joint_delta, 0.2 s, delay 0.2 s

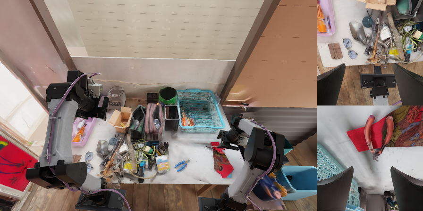R joints -15 113 76 -52 -1 86, 354 -357 83, 2 0 -100, -98 19 -2, 67. L joints 11 85 110 -87 4 10, 275 350 367, 46 1 -89, 0 -100 -2, 87. Camera -102 30 885, 68 3 -73, 8 -100 3

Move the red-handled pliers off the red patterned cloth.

R478521529477504518501
